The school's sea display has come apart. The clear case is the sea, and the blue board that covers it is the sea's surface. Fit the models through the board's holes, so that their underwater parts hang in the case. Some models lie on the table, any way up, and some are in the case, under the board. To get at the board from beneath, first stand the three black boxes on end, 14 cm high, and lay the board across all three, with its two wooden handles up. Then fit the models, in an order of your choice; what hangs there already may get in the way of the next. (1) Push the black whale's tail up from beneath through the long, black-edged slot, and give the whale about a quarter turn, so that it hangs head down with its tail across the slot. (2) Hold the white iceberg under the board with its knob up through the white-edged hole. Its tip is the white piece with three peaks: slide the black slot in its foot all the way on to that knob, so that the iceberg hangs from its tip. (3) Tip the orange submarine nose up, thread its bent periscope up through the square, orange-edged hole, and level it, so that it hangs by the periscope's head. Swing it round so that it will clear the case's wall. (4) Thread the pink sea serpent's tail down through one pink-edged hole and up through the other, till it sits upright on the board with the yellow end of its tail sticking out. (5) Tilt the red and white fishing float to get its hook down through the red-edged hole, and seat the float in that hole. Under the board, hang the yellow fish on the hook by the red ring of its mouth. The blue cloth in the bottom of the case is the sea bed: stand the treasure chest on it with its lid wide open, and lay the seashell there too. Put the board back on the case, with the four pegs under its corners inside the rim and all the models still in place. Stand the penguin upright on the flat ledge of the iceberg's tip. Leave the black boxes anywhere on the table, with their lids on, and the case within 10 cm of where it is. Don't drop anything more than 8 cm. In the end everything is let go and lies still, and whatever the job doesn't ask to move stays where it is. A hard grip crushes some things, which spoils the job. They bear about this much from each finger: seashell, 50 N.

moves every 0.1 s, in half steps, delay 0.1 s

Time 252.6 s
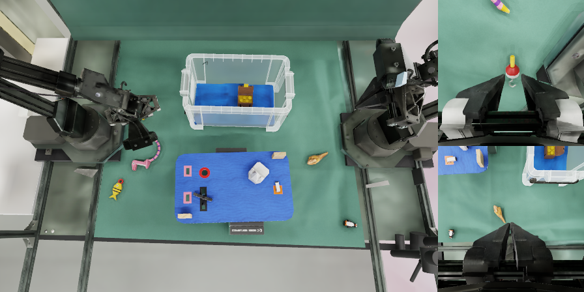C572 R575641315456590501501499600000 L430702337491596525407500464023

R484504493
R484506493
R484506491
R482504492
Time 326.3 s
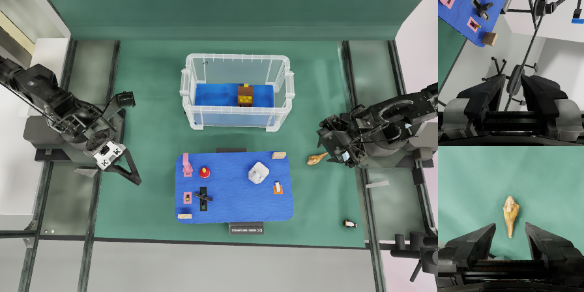C572 R576702305471594483450500587044 L453644274564551443535414462021

L494488530539516489500
L495488532539516491500
L497488536540516493500
L495488538540516493500
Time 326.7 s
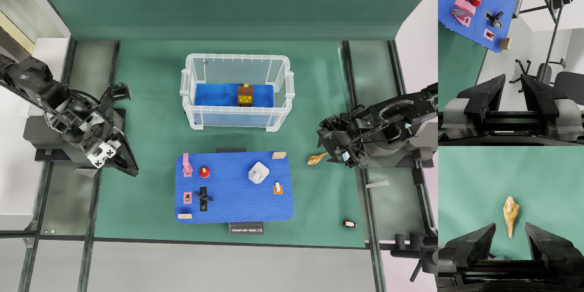C572 R576702305471594483450500587044 L452645280561562451526425439021

L495488543541516495500
L493488543541516495500
L492488546540516497500
L489486549540516499500
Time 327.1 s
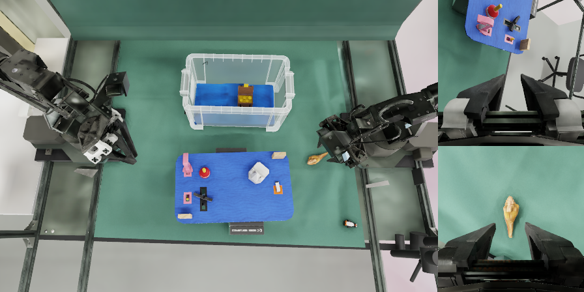C572 R576702305471594483450500587044 L449645288558572462518443420021

L489484554539516502500
L487484554539516502500
L484482558540514504500
L480482559541514506500
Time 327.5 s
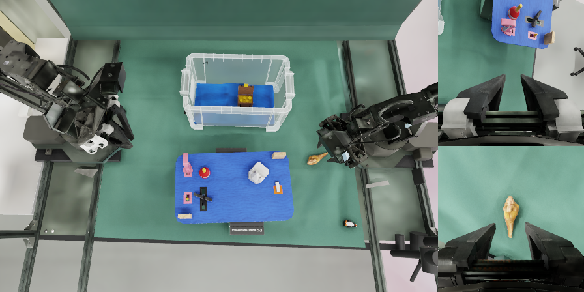C572 R576702305471594483450500587044 L446645298553581476510466407021

L479480557537512507500
L481482550531510507500
L486480542524508506500
L493484526516506502500
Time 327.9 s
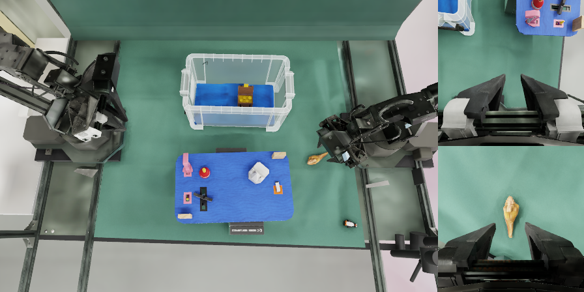C572 R576702305471594483450500587044 L441644308547588490504487401021

L495482521512504504500
L495482519512504504500
L495484519510502503500
L495486515510502503500
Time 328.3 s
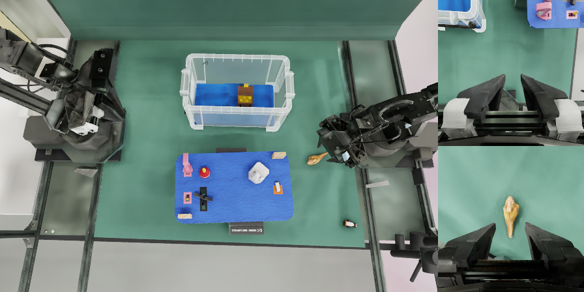C572 R576702305471594483450500587044 L440643311544589495503493400021

L497484514509504501500
L497484514509504501500
L497484514507504502500
L500486511505502502500
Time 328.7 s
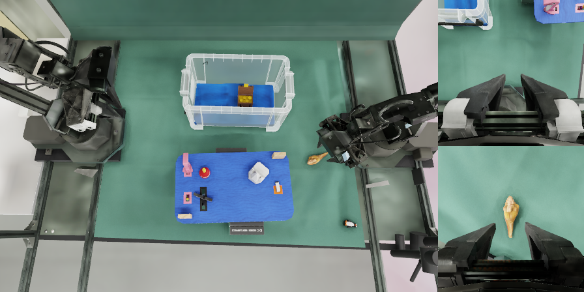C572 R576702305471594483450500587044 L438643314542591499501498400021

L502486506
L504486500
L504488500
L506488500
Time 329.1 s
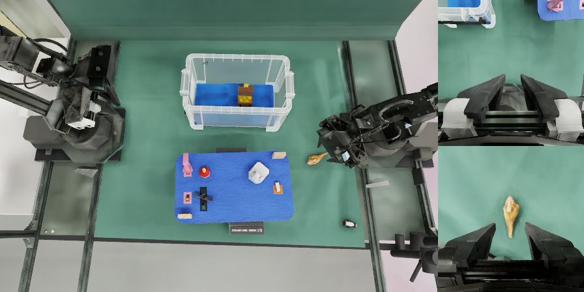C572 R576702305471594483450500587044 L438642315542591499501499400021

L506490500
L506492498
L502496499
hold
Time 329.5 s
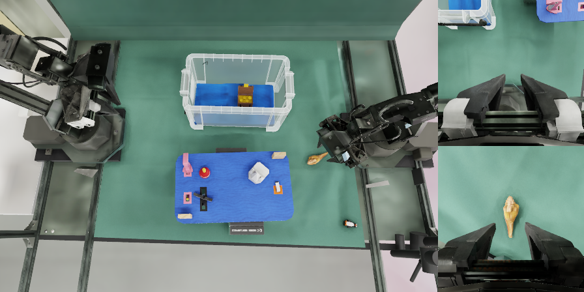C572 R576702305471594483450500587044 L438641315542591499500499400021

hold
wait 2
R495510498506500489500
R490520495512500480500
R483524489516500470500
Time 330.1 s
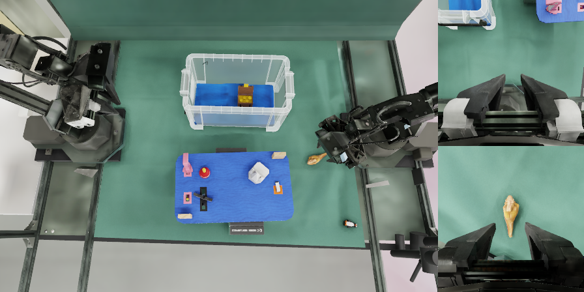C572 R575704304479597487451500587044 L438641315542591499500499400021

R479526489519500467500
R479530491517498472500
R484530493512498480500
R488526496508500488500
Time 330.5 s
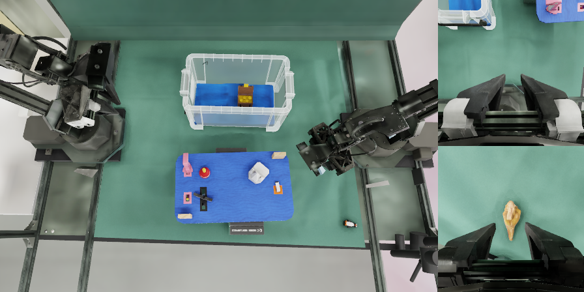C572 R573709303494600496450501587044 L438641315542591499500499400021

R490512495504500494500
R490510497
R491510499
R493512498
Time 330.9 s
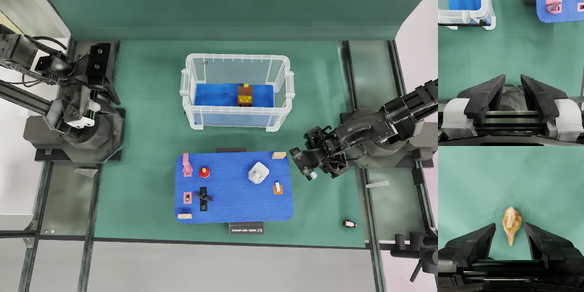C572 R573713303498600498450500587044 L438641315542591499500499400021

R496512500
R498514501
R500516500
R503512501
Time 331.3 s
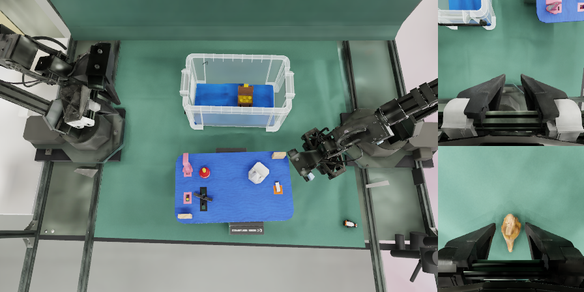C572 R571715302497600498450500587044 L438641315542591499500499400021

R505506502
R506502504
R506502504
R503502503
R505502502
R503500503
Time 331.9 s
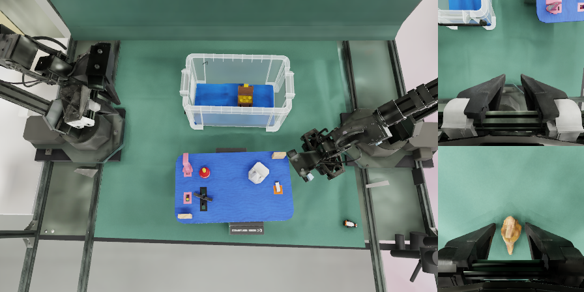C572 R572716302497600498450500587044 L438641315542591499500499400021

hold
hold
hold
R498498501501500502494
R500498500500500500494
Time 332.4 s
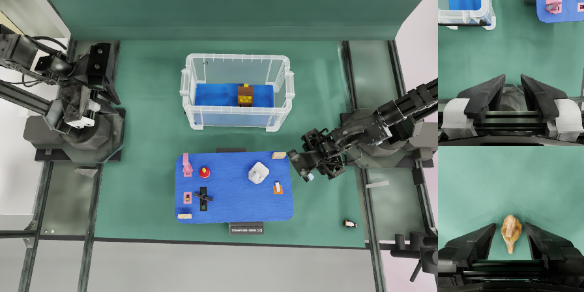C572 R572716303497600498450500587041 L438641315542591499500499400021

R500500500500500500488
R500500500500500500488
R500500500500500500488
R500500500500500500488
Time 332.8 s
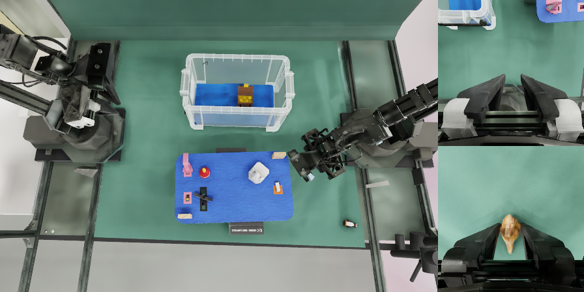C572 R572716303497600498450500587028 L438641315542591499500499400021

R500500500500500500488
R500500500500500500494
R500500500500500500494
R500500500500500500494
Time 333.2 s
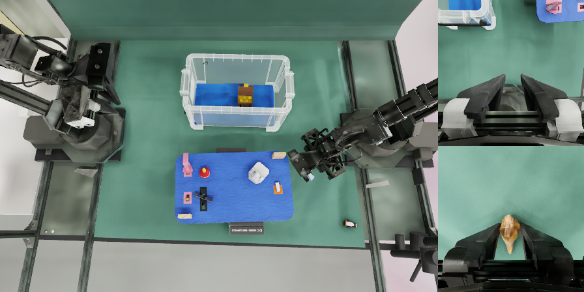C572 R572716303497600498450500587028 L438641315542591499500499400021

R500500500500500500504
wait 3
R499476498
R497454499
R488432496498504505500
R478420493493506509500
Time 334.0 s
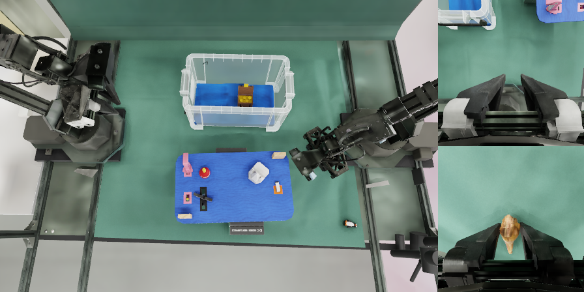C572 R573710303498600498450500587028 L438641315542591499500499400021

R464402490487510516500
R451390489485512521500
R432390496485506517500
R420394505485500510500
